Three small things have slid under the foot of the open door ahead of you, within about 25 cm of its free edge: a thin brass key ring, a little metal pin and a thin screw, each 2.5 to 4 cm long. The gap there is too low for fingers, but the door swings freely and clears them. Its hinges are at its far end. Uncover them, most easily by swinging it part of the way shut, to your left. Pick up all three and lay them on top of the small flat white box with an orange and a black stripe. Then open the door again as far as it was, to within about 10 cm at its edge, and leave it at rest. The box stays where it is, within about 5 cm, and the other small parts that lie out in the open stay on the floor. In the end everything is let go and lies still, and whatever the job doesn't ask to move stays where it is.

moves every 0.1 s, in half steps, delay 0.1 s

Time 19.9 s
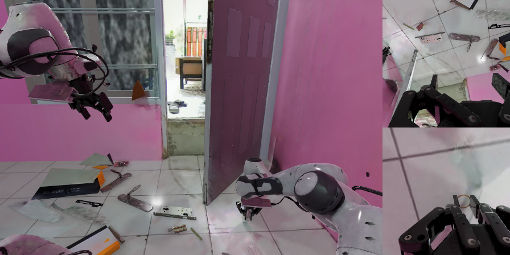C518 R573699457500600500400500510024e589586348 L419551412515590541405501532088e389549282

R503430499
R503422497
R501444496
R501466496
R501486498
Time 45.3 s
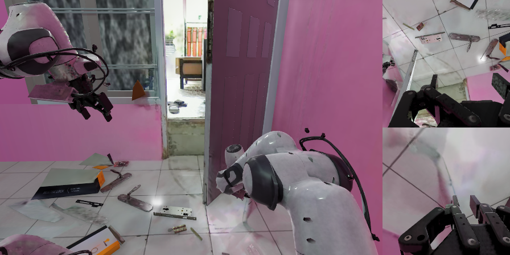C518 R566673468522594526423501563025e554564344 L419551412515590541405501532088e389549282

R580550576
R565548566
R535532541
R522518526
R510504508
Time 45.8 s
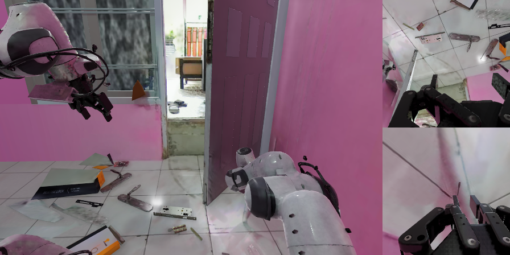C518 R582684485523594526424501565025e561585355 L419551412515590541405501532088e389549282

hold
hold
hold
hold
hold
hold
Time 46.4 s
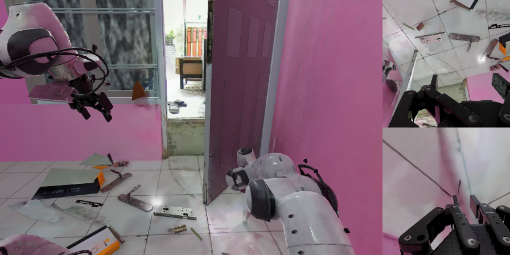C518 R583685485523594525424501565025e561588356 L419551412515590541405501532088e389549282

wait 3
R503512503
R505526508
R512550518
R517562524
R515552523
R510534519
